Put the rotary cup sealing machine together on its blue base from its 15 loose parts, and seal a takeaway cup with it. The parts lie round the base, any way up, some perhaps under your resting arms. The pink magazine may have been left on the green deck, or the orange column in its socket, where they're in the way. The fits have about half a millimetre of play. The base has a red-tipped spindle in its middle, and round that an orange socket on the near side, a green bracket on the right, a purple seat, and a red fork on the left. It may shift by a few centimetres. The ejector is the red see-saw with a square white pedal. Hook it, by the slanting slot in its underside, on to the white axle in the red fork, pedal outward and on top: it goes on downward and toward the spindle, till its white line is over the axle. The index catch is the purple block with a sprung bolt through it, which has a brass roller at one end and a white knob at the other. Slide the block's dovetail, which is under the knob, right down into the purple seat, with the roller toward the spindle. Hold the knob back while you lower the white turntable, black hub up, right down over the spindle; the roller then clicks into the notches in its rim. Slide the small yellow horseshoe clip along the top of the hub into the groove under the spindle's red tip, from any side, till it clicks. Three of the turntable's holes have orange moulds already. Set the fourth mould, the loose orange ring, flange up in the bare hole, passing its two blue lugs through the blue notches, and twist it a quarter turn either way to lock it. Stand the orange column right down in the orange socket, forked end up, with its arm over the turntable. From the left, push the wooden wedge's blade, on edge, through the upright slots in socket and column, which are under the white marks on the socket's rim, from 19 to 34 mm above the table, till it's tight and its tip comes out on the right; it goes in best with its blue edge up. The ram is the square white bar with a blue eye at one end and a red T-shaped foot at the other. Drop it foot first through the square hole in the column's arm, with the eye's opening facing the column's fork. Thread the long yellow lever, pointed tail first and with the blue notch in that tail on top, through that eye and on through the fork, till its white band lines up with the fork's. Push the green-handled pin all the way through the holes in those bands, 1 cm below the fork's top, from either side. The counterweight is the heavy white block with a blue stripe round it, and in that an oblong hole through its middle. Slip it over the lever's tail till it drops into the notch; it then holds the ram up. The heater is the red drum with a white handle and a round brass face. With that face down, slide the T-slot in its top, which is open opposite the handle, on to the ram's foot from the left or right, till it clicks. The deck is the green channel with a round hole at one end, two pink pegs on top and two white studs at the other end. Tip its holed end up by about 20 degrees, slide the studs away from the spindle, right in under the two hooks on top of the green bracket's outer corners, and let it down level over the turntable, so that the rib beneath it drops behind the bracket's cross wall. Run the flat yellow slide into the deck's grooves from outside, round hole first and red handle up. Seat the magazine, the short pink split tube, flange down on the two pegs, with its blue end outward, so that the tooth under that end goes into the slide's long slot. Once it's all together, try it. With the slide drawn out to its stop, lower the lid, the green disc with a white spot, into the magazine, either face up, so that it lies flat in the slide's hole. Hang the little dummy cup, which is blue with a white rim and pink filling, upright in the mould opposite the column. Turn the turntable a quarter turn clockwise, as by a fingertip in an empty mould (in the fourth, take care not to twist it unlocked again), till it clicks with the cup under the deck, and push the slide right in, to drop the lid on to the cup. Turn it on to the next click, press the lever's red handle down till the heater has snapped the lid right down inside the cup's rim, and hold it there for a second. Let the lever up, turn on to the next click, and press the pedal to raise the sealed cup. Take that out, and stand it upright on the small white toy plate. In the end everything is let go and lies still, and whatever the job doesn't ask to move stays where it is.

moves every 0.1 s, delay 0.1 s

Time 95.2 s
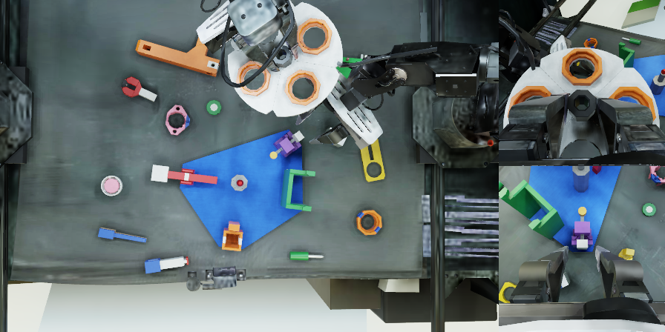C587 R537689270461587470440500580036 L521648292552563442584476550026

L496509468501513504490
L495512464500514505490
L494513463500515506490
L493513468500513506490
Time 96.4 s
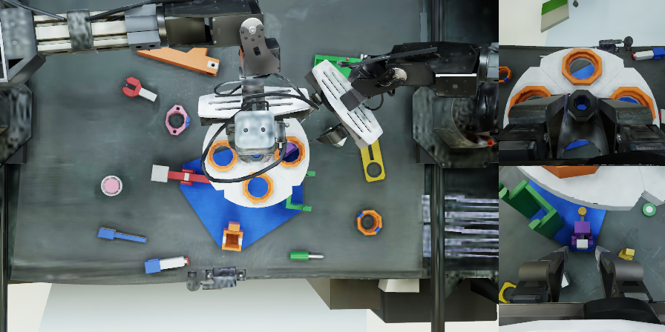C587 R537689270461587470440500580036 L512663256502570429600497500026

L489511479500510504490
L492507485500507503490
L495508491500505502490
L498509496
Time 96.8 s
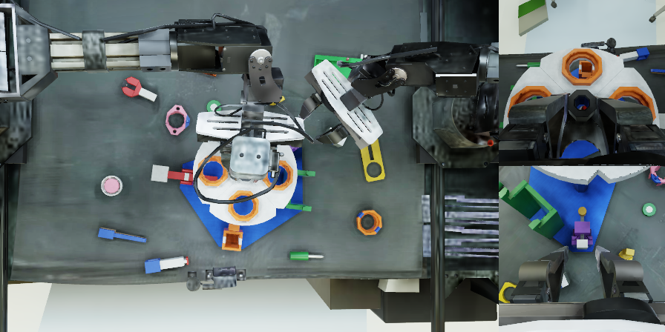C587 R537689270461587470440500580036 L509667251492571430600501490026

L499509497
L498510498500501501490
L497511497
L496510496500502502490
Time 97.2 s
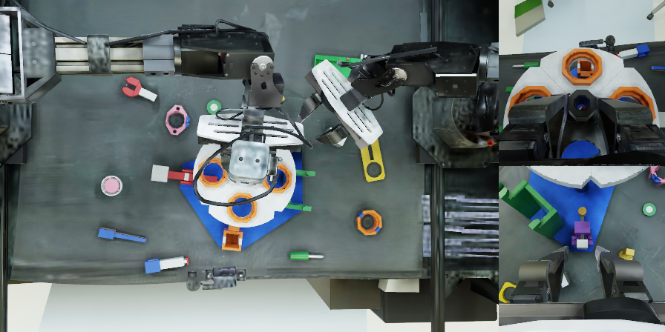C587 R537689270461587470440500580036 L509670250491571430599501488026

L496510496
L496510497
L497507498
L497504499
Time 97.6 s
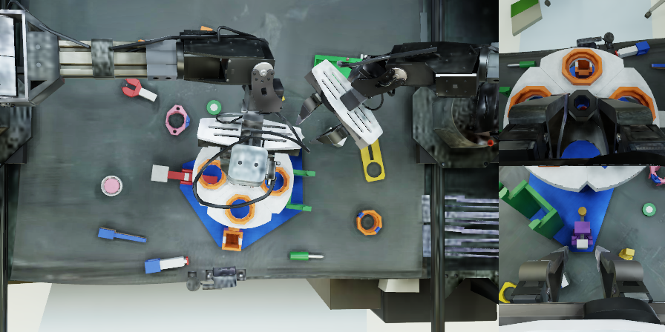C587 R537689270461587470440500580036 L508673249490571430599501487026

L497503498
L497502499
L497502499
L497502498
L497502498
L497501498
L497501499
L497501499
L497501499
L497501499
L497501499
hold
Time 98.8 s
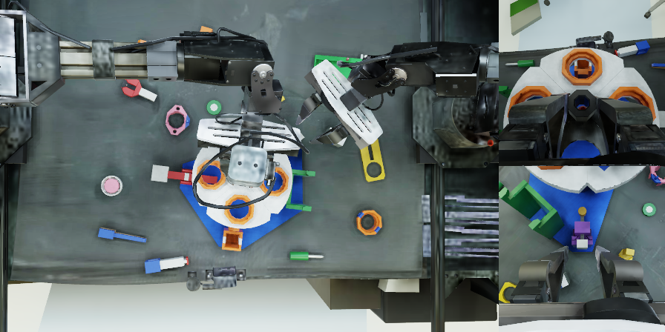C587 R537689270461587470440500580036 L508674249490571430599502487026

hold
hold
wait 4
R498504498
R495509496
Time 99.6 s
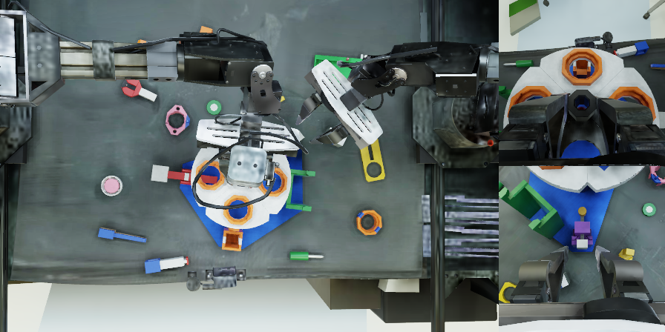C587 R537689270461587470440500580036 L508674249489571430599503487026

R494512496
R495511495
R496509496
R498506497
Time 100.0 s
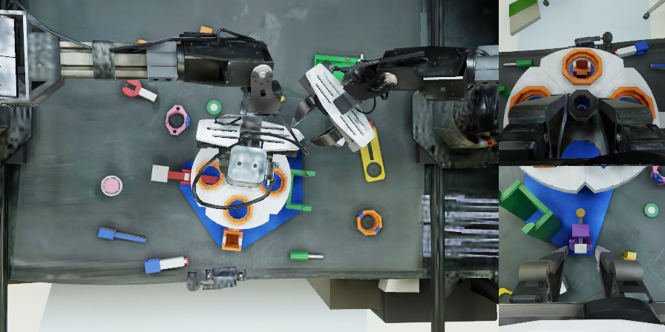C587 R534693269461587470440500580036 L508674249489571430599503487026

R498505497500499500500
R498506497
R497507496
R497506497
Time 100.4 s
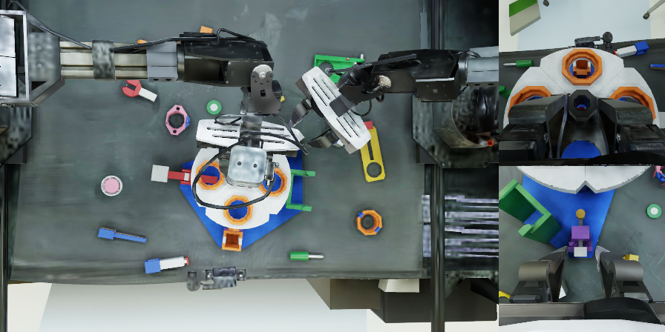C587 R534695269461587470440501580036 L508674249489571430599503487026

R498504497
R500502498
hold
hold
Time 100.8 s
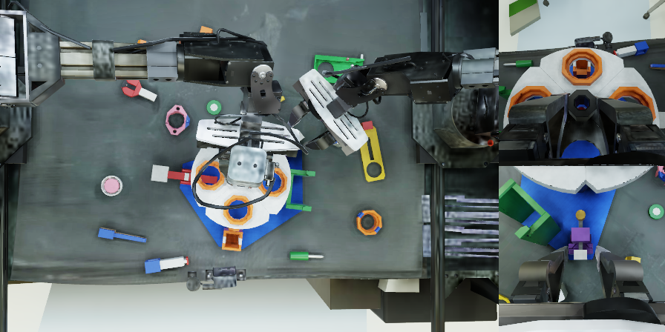C587 R533696268461587470440501580036 L508674249489571430599502487026

hold
hold
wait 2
R500500499500499500464
R500501500500499500464
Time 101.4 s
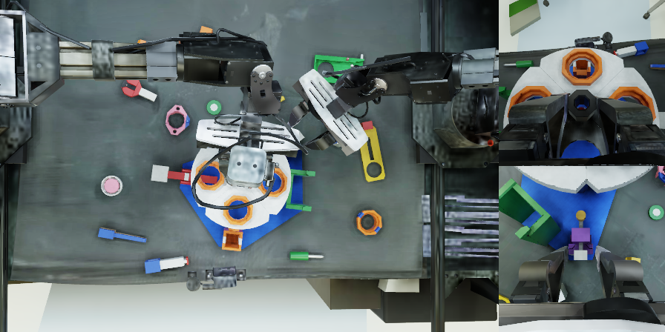C587 R533696268461587470439500579023 L508674249489571430599502487026

R500500500500500500478
R500500500500500500484
R501501500500500499484
R501501500500500499484
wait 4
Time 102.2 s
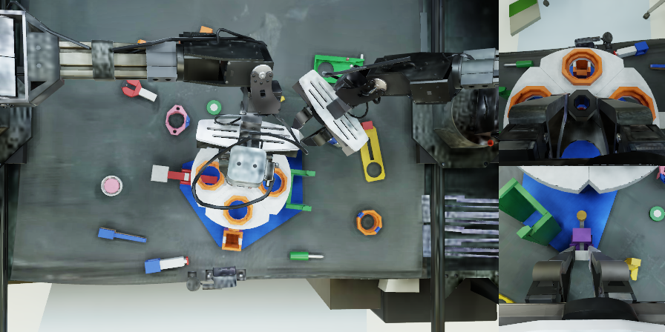C587 R533696268462587470439500579016 L508674249489571430599502487026

L500503500
L500506498
L500508497
L500508497
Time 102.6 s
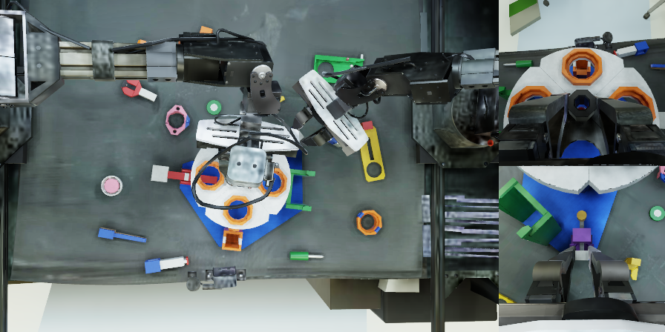C587 R533696268462587470439500579016 L508674249489571430599502487026

L500508496500501499490
L500509495
L499507496
L499506498
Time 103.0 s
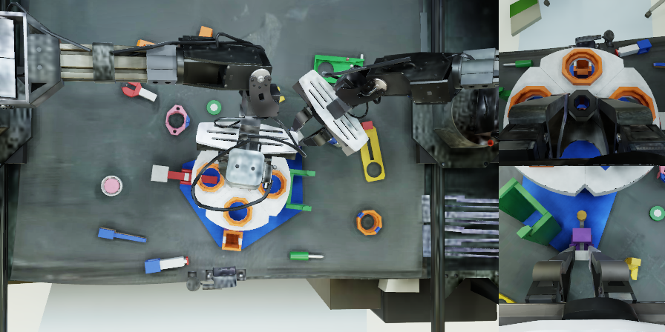C587 R533696268462587470439500579016 L508676247490571430599501487026

L500504499
L500503499
L500503499
L500503499
L500503499
L500503499
L500503499
L500503499
L500503500
L500502500
L500502501
L500503501
L500503501
L500502501
L500503501
L500503501
hold
L500503501
L500503501
L500503501
L500502501
L500502500
hold
hold
hold
L500502501
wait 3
